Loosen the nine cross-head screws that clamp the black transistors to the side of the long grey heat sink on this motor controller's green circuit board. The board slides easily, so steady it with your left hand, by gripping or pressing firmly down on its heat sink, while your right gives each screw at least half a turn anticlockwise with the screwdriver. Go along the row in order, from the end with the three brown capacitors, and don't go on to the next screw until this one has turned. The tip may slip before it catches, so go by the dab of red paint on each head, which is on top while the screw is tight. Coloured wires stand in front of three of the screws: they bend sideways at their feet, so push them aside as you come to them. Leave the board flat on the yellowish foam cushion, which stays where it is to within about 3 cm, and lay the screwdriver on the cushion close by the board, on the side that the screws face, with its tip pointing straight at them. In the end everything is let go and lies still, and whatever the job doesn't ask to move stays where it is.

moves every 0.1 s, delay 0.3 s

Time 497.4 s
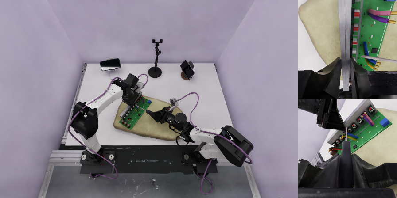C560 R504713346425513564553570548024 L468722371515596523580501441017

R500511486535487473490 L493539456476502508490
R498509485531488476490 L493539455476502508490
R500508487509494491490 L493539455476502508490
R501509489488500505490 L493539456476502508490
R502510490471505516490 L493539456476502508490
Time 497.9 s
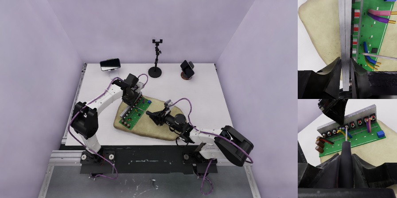C560 R504715346421512560561528574024 L468722371515596523580501441017

R503510490461508523490 L493539456476502508490
R504511491455510526490 L493539456476502508490
R504513491452511527490 L493539456476502508490
R503514493457509524490 L493539455476502508490
R502514495462507521490 L493539455476502508490
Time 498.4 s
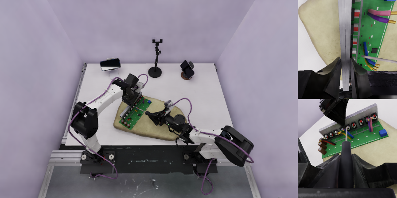C560 R503714345423512563559551562024 L468722371515596523580501441017

R501514497473504514490 L493539456476502508490
R500516497481502507490 L493539456476502508490
R498515497488500503490 L493539456476502508490
R497512497493498501490 L493539455476502508490
R496511497495498500490 L493539456476502508490
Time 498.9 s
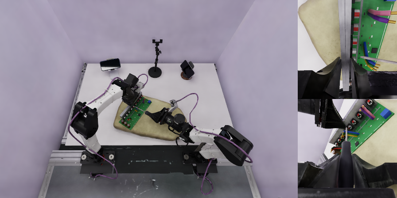C560 R503715345426517566547582531024 L468722371515596523580501441017

R496509497496498499490 L493539456476502508490
R496508497496498499490 L493539456476502508490
R496508498496498499490 L493539455476502508490
R495509499496498499490 L493539455476502508490
R495509499497498499490 L493539456476502508490
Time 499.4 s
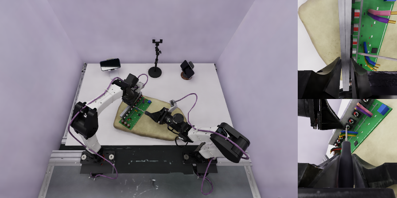C560 R502716346427518566546584528024 L468722371515596523580501441017

R500500500500500500490 L493539456476502508490
L493539456476502508490
R501500499 L493539455476502508490
R501500498 L493539455476502508490
R502500497 L494539455476502508490
